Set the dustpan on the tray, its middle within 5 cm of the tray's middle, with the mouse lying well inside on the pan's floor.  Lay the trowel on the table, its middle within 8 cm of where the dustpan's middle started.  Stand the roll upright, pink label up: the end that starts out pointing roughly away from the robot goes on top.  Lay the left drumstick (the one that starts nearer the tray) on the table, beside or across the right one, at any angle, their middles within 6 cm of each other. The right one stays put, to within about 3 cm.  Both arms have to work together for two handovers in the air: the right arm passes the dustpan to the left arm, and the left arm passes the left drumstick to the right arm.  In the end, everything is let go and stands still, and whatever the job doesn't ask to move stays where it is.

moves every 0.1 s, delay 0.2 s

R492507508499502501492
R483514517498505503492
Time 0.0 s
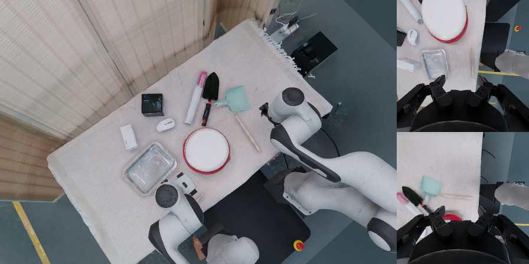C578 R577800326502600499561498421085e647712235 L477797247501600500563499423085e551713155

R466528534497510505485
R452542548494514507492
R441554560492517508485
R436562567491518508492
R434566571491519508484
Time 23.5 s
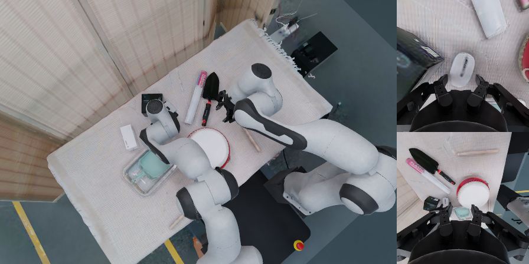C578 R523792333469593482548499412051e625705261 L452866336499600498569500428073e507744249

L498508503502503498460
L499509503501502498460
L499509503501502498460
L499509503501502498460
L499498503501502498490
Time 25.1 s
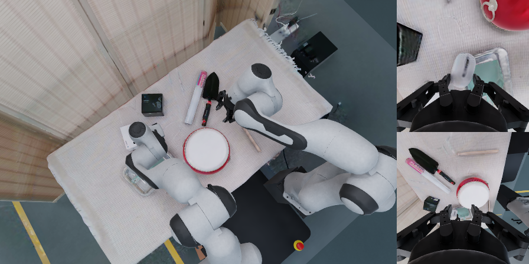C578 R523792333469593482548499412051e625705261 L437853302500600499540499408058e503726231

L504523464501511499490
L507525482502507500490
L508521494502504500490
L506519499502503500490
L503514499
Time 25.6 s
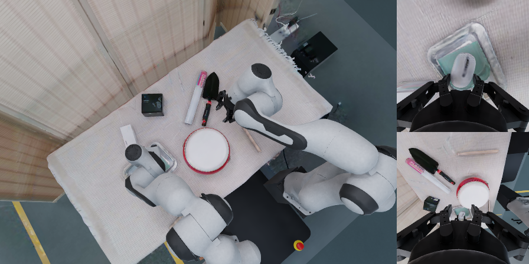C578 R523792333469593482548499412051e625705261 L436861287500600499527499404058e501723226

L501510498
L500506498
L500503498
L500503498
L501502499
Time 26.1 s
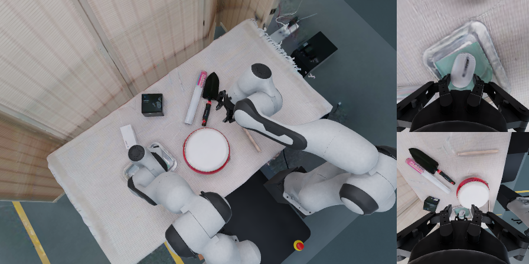C578 R523792333469593482548499412051e625705261 L437864287499600499526499404058e500724227

L501503499
L501503499
L501503499
L501503498
L500502498
L501503498
L501502498
L502502499
L502502499
L502502499
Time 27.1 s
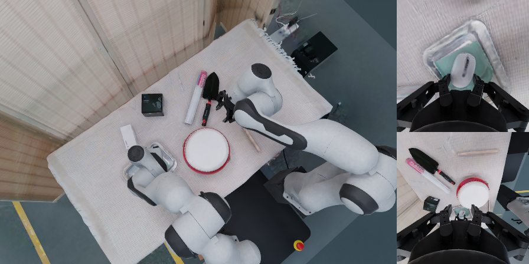C578 R523792333469593482548499412051e625705261 L436864287499600499526499403058e500724227

L502502499
L502502499
L502502499
L502501499
hold
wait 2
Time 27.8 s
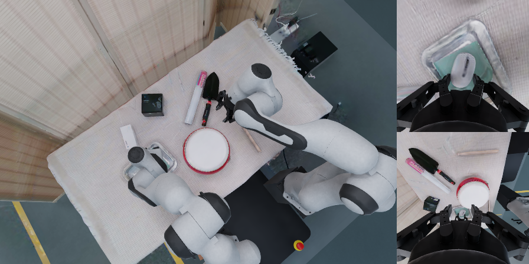C578 R523792333469593482548499412051e625705261 L437864286500600500525500403058e499724226

hold
L501502500
L501506499
L501509498
L501511498
L500511499
L500510499
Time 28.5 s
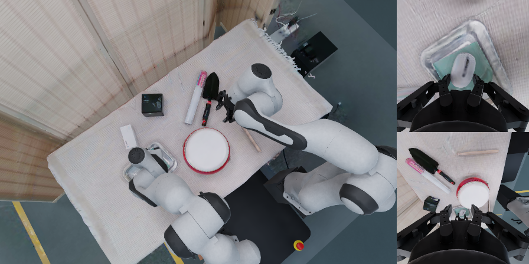C578 R523792333469593482548499412051e625705261 L437866286500600500526501403058e499724226

L500511499
L500511499
L500511499499500500514
L500511499499500500514
L500511499499500500514
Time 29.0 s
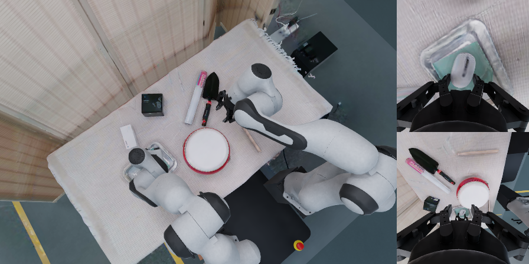C578 R523792333469593482548499412051e625705261 L437866286500600501526501403058e499725227

L500511499499500500508
L500495500
L499479501
L503453492500498498500
L508432481500496497500
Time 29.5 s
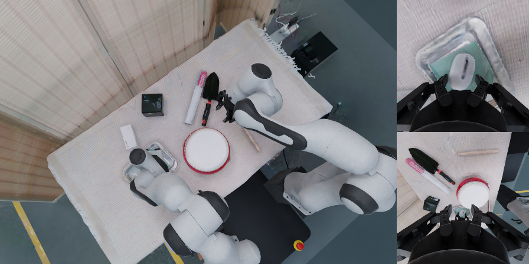C578 R523792333469593482548499412051e625705261 L437868286500600500526500403072e499724225

L519426455501491494491
L530430432501487492491
L541445412502483490484
L548458402503481488491
L552470401504480488484
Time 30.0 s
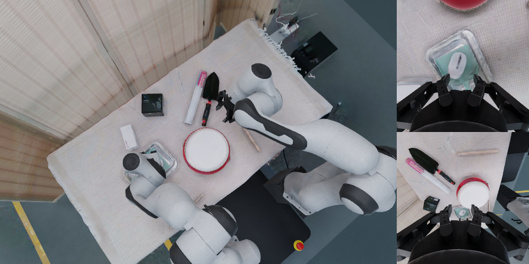C578 R523792333469593482548499412051e625705261 L440849274505600503534501406062e506715211

L554477403505480488491
L554482406506480488483
L554485409507480488491
L554490411509480489492
L553494412509481489500
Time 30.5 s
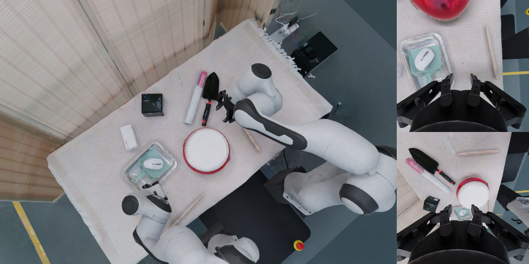C578 R523792333469593482548499412051e625705261 L454843239517598510556499417037e520706185

L546508427508486492500
L538520442507490494500
L526528467504495497500
L515532484
L508523495
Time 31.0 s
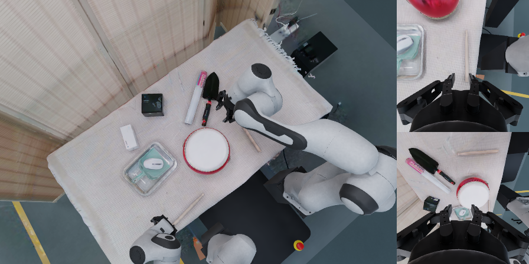C578 R523792333469593482548499412051e625705261 L468847212523594525572501430037e532707168

L504516500
L502509502498502498500
L501505502
L500503502
L500502502
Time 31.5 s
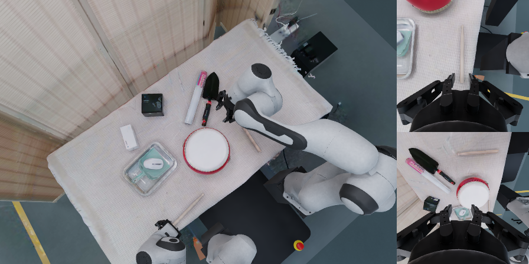C578 R523792333469593482548499412051e625705261 L470853211522594525572501430037e529707168

L500502502
L500502502
L500502502
L500502502
L499502502
L499501501
L498501500
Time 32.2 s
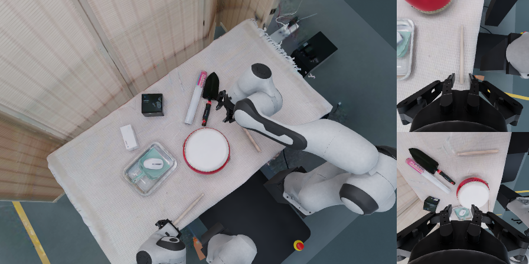C578 R523792333469593482548499412051e625705261 L470853211523594525571501430037e529707168

L498500499
L498500499
L498500500
L498500500
L498500500
L498500500
L498500499
L498500499
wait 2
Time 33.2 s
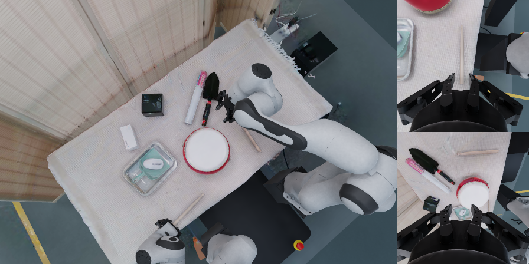C578 R523792333469593482548499412051e625705261 L470853211524594525571501430037e527706169

hold
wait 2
L500506500
L501513500500499499500
L500523500
L499532498
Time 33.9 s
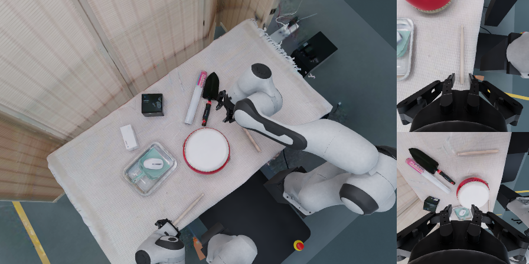C578 R523792333469593482548499412051e625705261 L470854212524594526571501430037e525706171

L499533496
L498532494496501500500
L497525494495501500500
L497519495496501500500
L497513497
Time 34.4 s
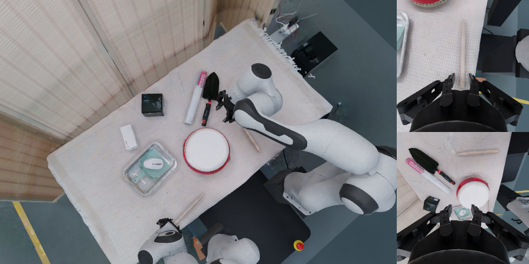C578 R523792333469593482548499412051e625705261 L470864212524593527572501431037e514707181

L498509498
L499505499500500500463
L501503500500500500463
L502501501500500500466
L502500501500500500482
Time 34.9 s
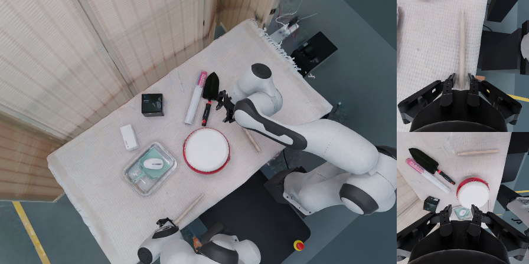C578 R523792333469593482548499412051e625705261 L469868211524594524572500430018e509708190

L503498501500500500486
L503498501500500500486
L503492501500500500486
L503486501
L503481502
L503475504
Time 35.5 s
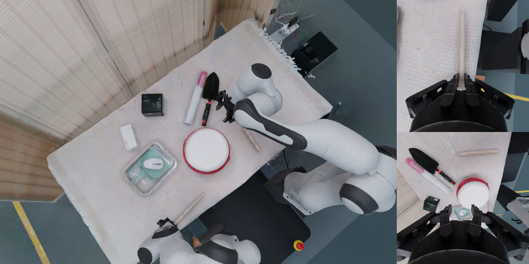C578 R523792333469593482548499412051e625705261 L469868210524594522571498429014e510708189

L505463506504497501490
L508454508505497500490
L511442512506496500490
L511434513507496501490
L513422526505496503490
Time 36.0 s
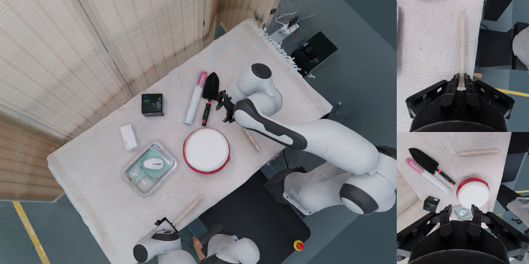C578 R523792333469593482548499412051e625705261 L467860210526594520570495429014e518707178

L514414538504496504490
L516415555502496504490
L516420564500496504490
R493504494501497497500 L515432572499496503490
R486508488503494495500 L516443580499495502490
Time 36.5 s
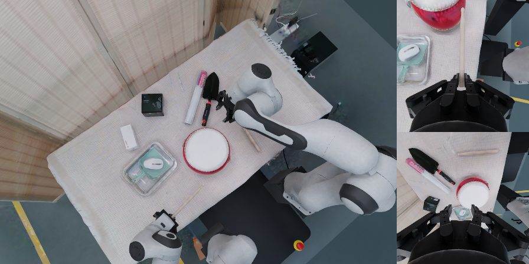C578 R523792333469593482548499412051e625705261 L470833227525593526572500431014e538709162

R471516475506488491495 L516457587498495501490
R456524466508483487495 L515466589497495500490
R444533458511479485493 L511479591497494499490
R436540456513477484500 L506490594496494499490
R440542462512479486500 L501510586496494500490
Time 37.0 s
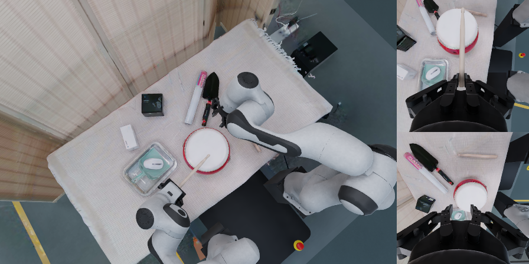C578 R516796323483598487561500421046e620706263 L477814260523593528574502433014e537709163

R445541470510482489500 L499526578496494500490
R459537482507488494500 L496537551497495500490
R470532492504492497500 L494540527497495500490
R482521499502496499500 L492526509498496500490
R489512502 L492509501500497501490
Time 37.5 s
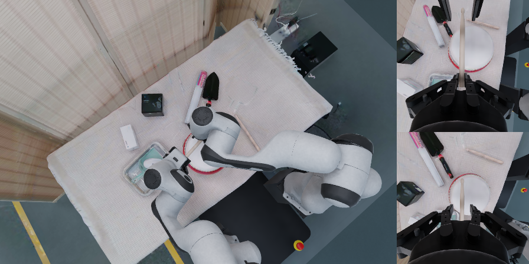C578 R500810310500600499577499436044e607708269 L480822286523594526576499435014e526705183

R492504502 L494496499502498501490
R492501501 L494489499502498502490
R493501501 L495489499502498502490
R494502500 L495490498502498502490
R494503500 L496490497502498502490
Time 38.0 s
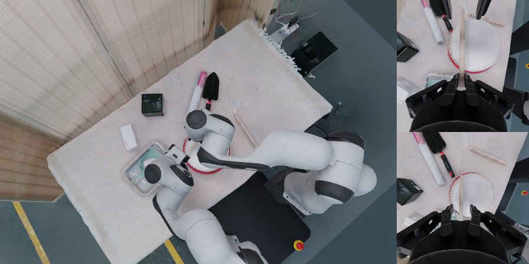C578 R499812310501600500578499437044e604709271 L479827287523594525577498436014e523706190

R494503500 L496491497
R494503500 L496491497
R494503500 L496491497
R494503500 L496491497
R495503500 L496491497
R496503500 L497491496
R497502501 L498492495
R498501502 L500494495
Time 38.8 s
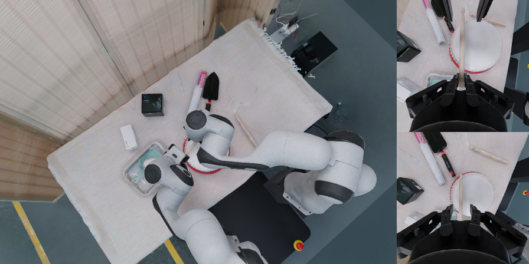C578 R498812310501600500578499438044e603709271 L478826287522594526578499437014e523706190

R499501502 L501496494
R499501502 L501498494
R499501502 L502499494
R499501502 L502499494
R499501502 L502499494
R499501502 L502499494
R500501502 L502499494
L502499494
L502499494
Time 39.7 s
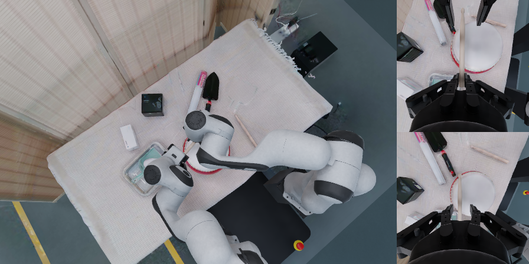C578 R497812310500600500578500438044e603709271 L478825288521594527578500437014e523706188

L502499496
L502499497
hold
hold
hold
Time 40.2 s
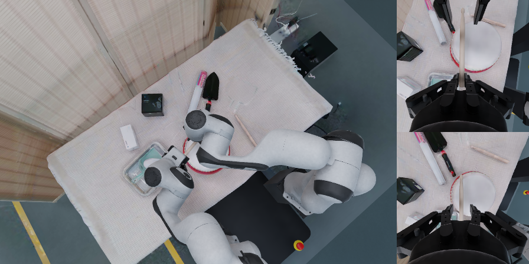C578 R497813310500600500578500437044e603709271 L478825286521594527578501438014e524705187

hold
hold
R499513502
R498526505500501500500
R499537505
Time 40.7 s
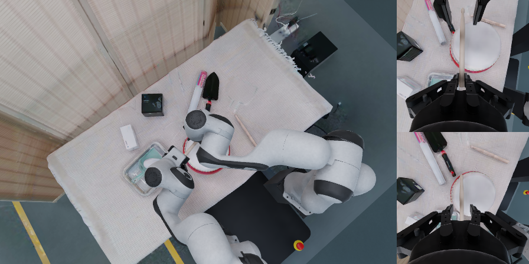C578 R497813310500600500578500437044e602710272 L478825286521594527578500438014e524705187

R501543504
R503538502
R504529500
R505516499
R506506499
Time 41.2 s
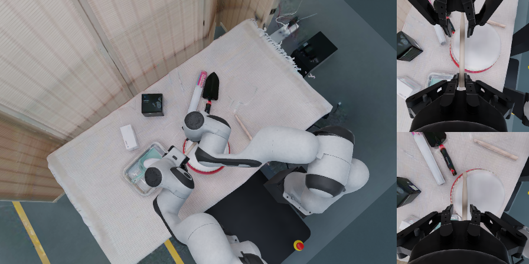C578 R495826312500600499578499437044e598712275 L478825286521594527578500438014e524705187

R506500500501501500460
R506499500501501500460
R506499500501501500460
R506499500501501500471
R506498501501501501484 L502502500
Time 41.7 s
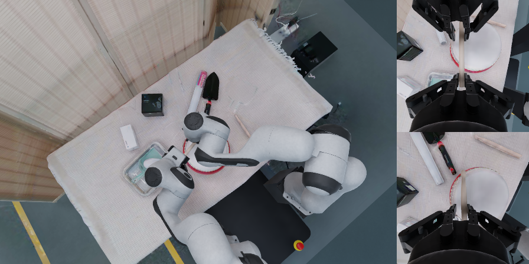C578 R495828311501600499578499437016e596713277 L478824286520594528579501439014e524705187

R506498502501501501484 L502502500
R506498502501501501484 L502502500
R505498502 L502502500
R505498502 L502501500499502499526
R505498502 L502501500499502499526
R505498502 L502501500499502499526
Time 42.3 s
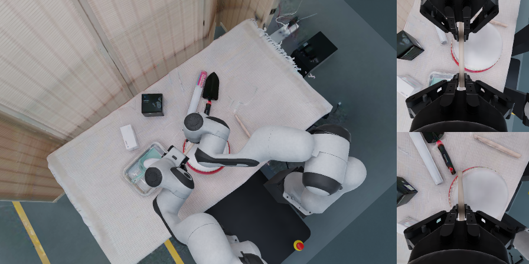C578 R495828311501600498578498437016e596713277 L478824286520594527579501439014e524705187

R505498502 L500500501500501499514
R506498501 L495488500
R506498499 L492477497
R509486500501498500490 L482465480499500502500
R512476501501495500490 L473455463497499504500
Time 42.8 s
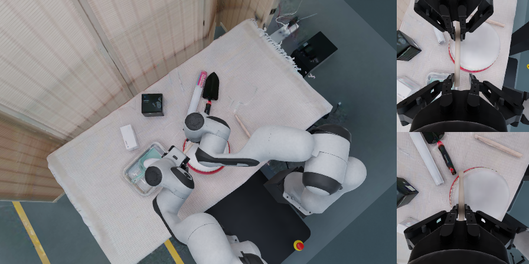C578 R496829312500600499577500437015e597712276 L479824285522594525578499437040e525705185

R530474506501483499490 L464458441494497507500
R549475511500472499490 L460464427492497509500
R565485515499464498490 L459475419490497511500
R574493515498460498490 L462485416490497511500
R576502513498459499490 L468493422490497511500
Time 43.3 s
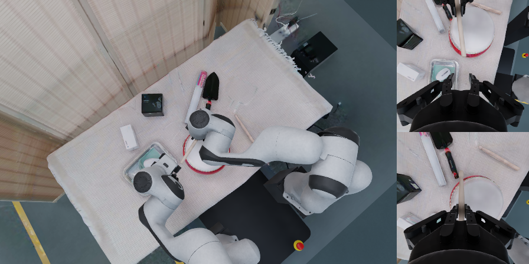C578 R503823317499600502589501454015e603710273 L464812266514598514576498436040e530706177

R573508511498458499490 L474497430491497510500
R570515510498457501490 L482498446494498508500
R568521509498457501490 L488499459496498506500
R566532510497457501490 L495498477499499504500
R565541511497458501490 L500499488
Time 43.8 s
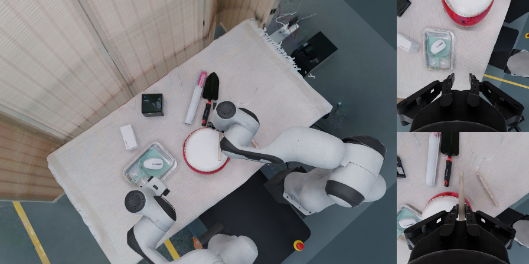C578 R530827326502600502600498506015e614706268 L452811241502600499578498437040e537707170

R556556509498463501490 L503498495
R548569508498468501490 L504498498
R530572503498478501490 L504498498
R514573501498486500490 L504498498
R502563501498492499490 L504498498
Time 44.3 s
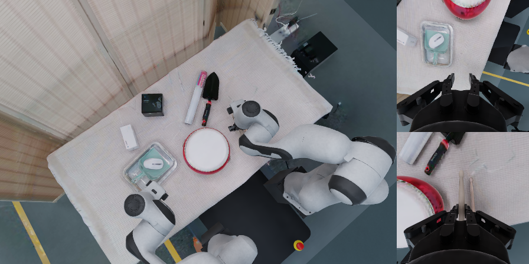C578 R552846330500600502588499547015e615707270 L451811238501600498578498438040e538707169

R496552502498495499490 L504498498
R495539504498496499490 L504498498
R495529506499497499490 L503499499
R494517507499497499490
R494510508500497499490
